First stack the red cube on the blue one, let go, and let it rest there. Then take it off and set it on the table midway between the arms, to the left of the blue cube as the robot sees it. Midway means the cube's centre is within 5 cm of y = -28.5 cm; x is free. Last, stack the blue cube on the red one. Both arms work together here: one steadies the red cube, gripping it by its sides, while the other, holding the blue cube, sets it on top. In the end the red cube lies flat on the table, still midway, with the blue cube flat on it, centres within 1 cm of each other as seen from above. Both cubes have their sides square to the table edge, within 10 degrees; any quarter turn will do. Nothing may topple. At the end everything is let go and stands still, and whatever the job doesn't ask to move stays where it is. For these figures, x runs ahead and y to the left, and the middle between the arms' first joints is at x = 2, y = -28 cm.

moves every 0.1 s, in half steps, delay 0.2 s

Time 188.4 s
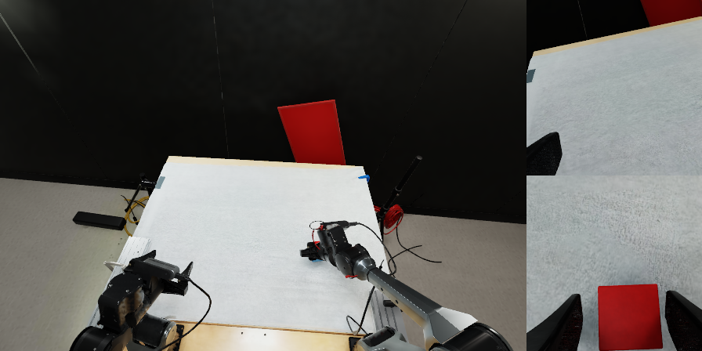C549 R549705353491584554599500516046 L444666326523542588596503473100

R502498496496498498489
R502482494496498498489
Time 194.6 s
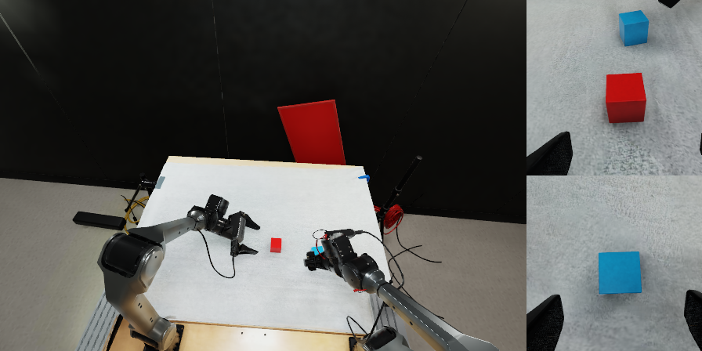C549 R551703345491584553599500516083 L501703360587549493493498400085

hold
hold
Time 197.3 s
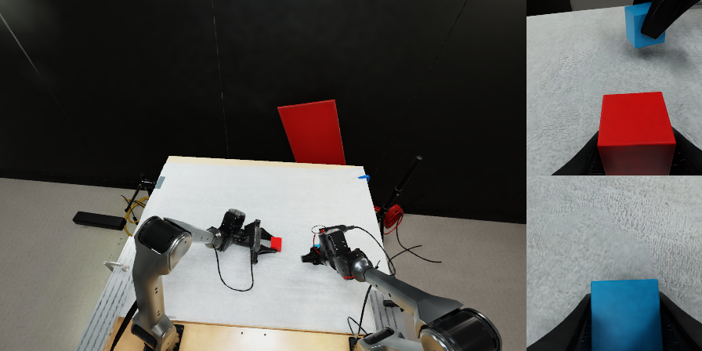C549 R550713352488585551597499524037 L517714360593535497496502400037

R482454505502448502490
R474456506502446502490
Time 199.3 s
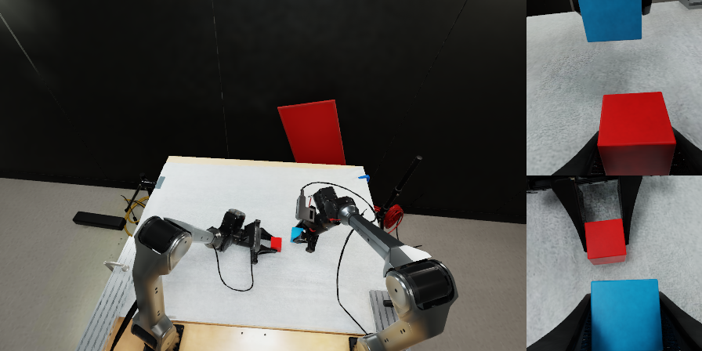C549 R529702359447585504509501600037 L517714360593535497496502400037

R491496491498494504490
R494494492
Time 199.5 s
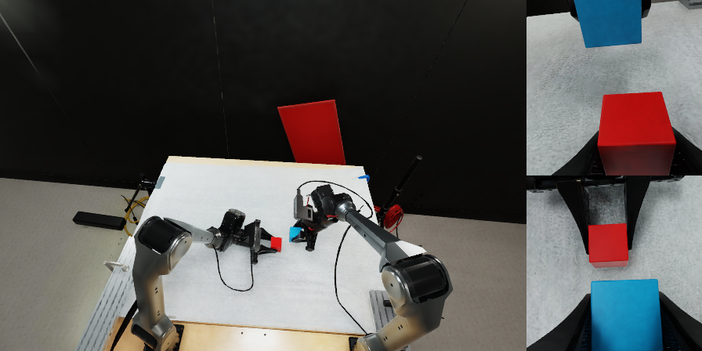C549 R529702359447585501504501600037 L517714360593535497496502400037

R494496492
R494496492
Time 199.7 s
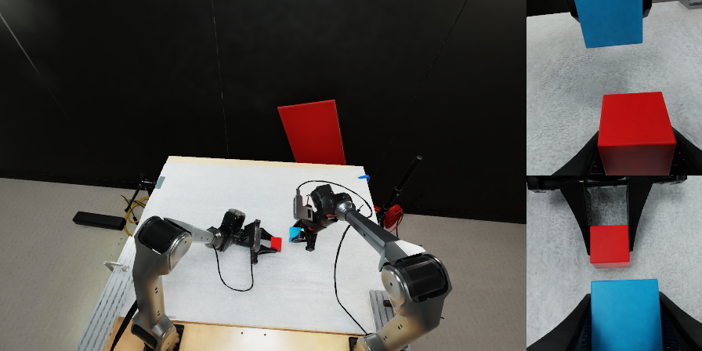C549 R529702359447585501504501600037 L517714360593535497496502400037

R494496492
R496498494
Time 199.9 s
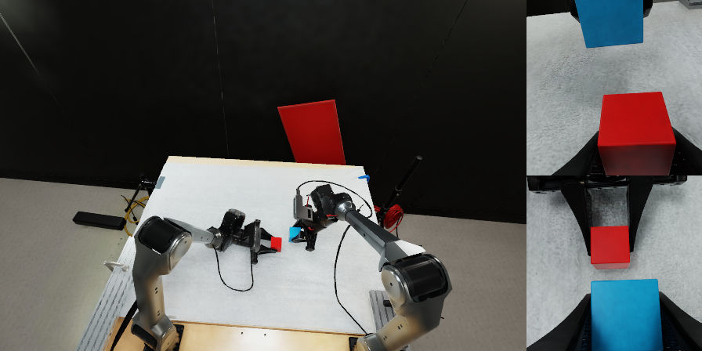C549 R528702359446584501504501600037 L517714360593535497496502400037

R500498496
hold
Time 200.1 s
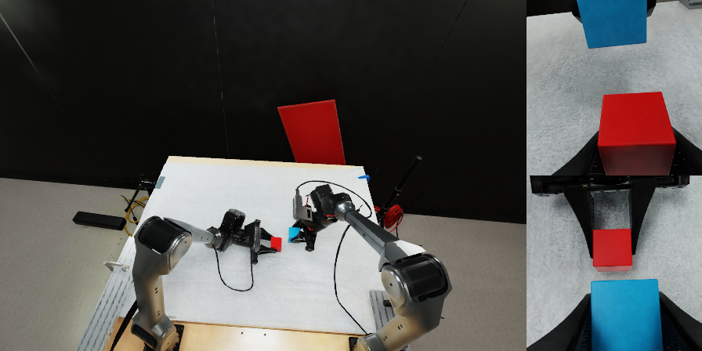C549 R528702359445584500503502600037 L517714360593535497496502400037

hold
hold
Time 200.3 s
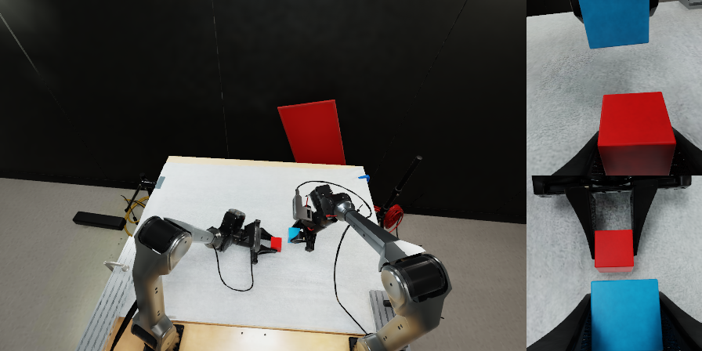C549 R528702359445584500503502600037 L517714360593535497496502400037

hold
R480500499
R462502496
R440506496
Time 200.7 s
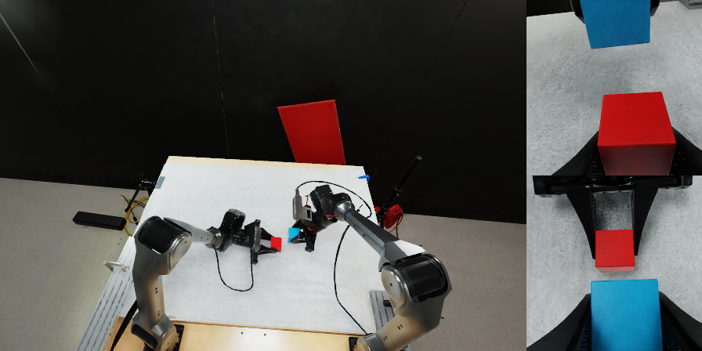C549 R527702358445584500503502600037 L517714360593535497496502400037

R430510500
R442522504502504498490
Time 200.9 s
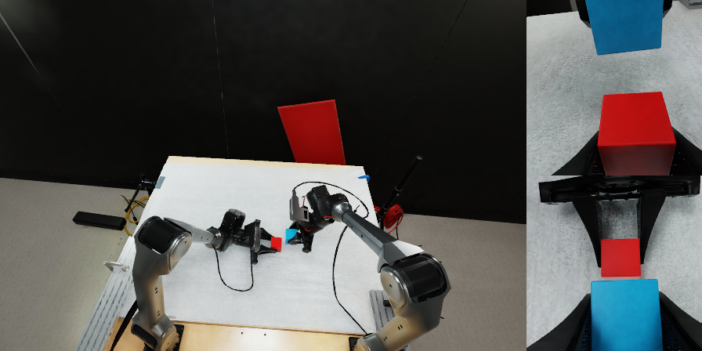C549 R523702357445583498501503600037 L517714360593535497496502400037

R456530509502506498490
R475530512504506498490
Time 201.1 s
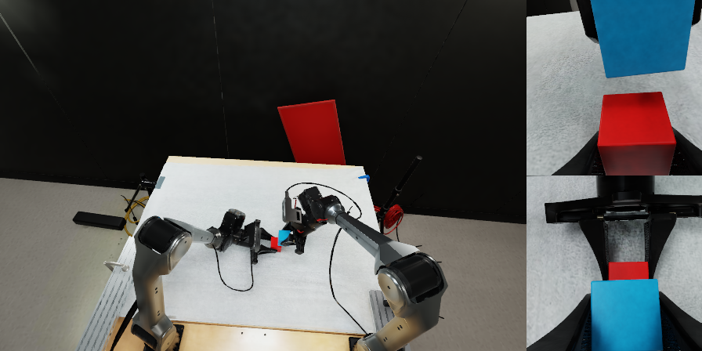C549 R517703356445583498501503600037 L517714360593535497496502400037

R489530511502504498490
R496526508
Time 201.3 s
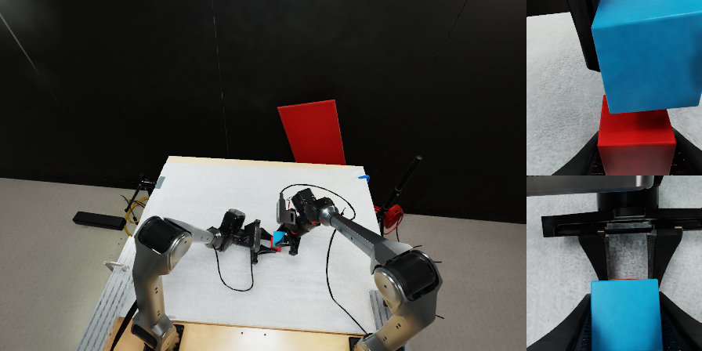C549 R515704356445583499502503600037 L517714360593535497496502400037

R500522506
R500516506
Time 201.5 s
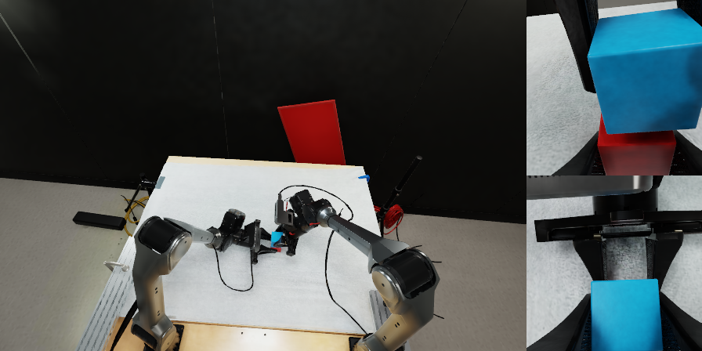C549 R514706356445583499503503600037 L517714360593535497496502400037

R500512506
R500510506
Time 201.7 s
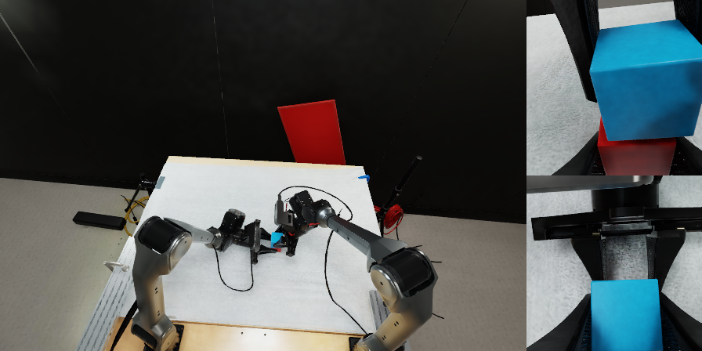C549 R514707356445583499503503600037 L517714360593535497496502400037

R500510506
R500510506
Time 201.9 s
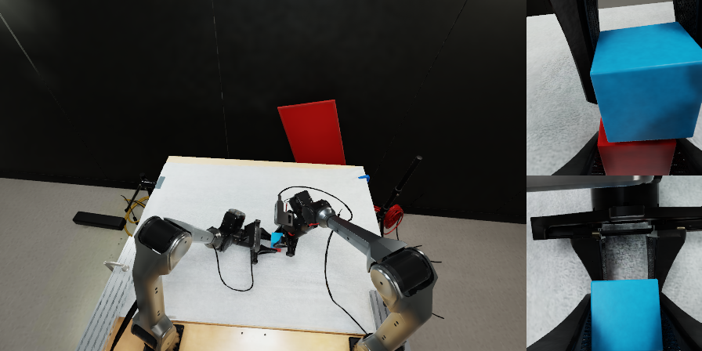C549 R514707356445583499503503600037 L517714360593535497496502400037

R500508504
R500504502
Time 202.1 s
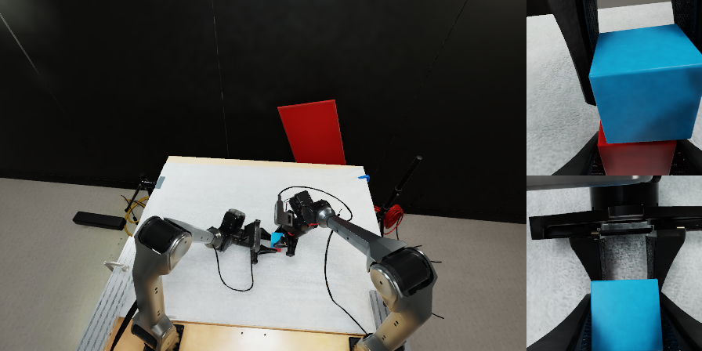C549 R514707357445583499503503600037 L517714360593535497496502400037

R502504502
R502504500500502498540
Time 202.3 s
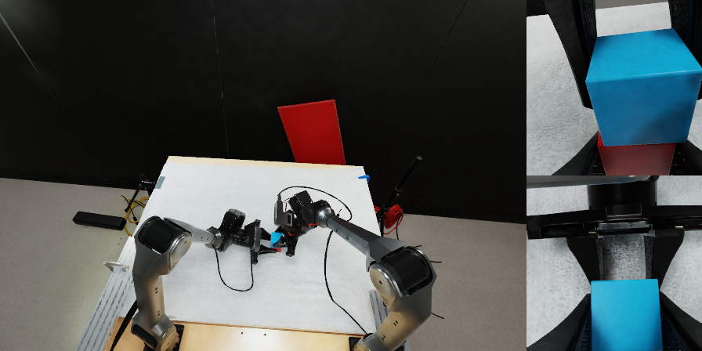C549 R514707357445584500503502600037 L517714360593535497496502400037

R502504500500502498540
R500502500500500498540
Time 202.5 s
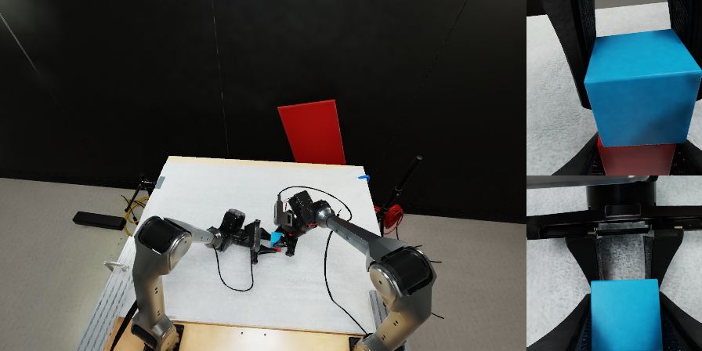C549 R514708357445584500503502600042 L517714360593535497496502400037

R500500498500500500532
R506488500500500500518
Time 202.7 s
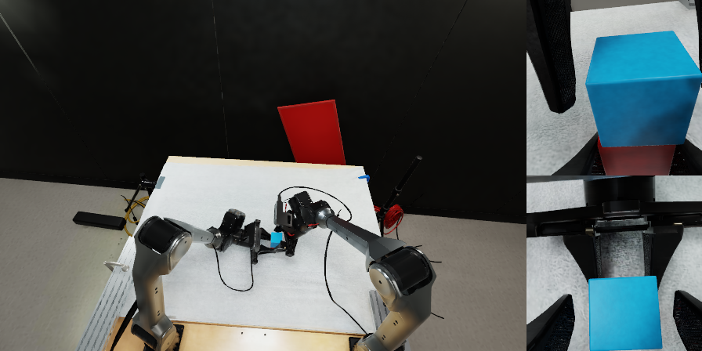C549 R514708357446584501504502600074 L517714360593535497496502400037

R512478499500500500506
R522462499 L500500500500500500540
